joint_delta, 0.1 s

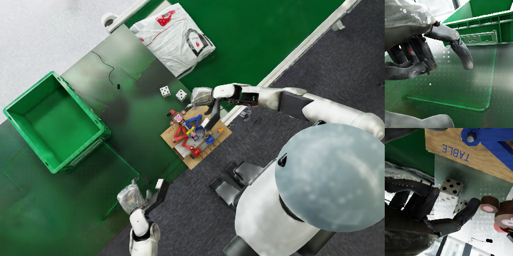R joints -46 -6 55 -49 53 9 -13, 449 -47 68, 2 25 -97, 76 63 18, 81, tips 98 81 102, 39 179 133, 15 103 70, -4 109 76, -20 105 68. L joints -22 67 -53 -108 -17 7 25, 354 358 149, 17 -17 -97, -98 1 -18, 56, tips 98 -97 97, 41 -161 135, 15 -102 70, -3 -112 70, -17 -107 70. Camera 246 168 1236, 14 -12 -98, -68 -73 -1

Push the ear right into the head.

R500499499501500501502505t500501500i500500500 L500500500500500500500504t500499500m500500500
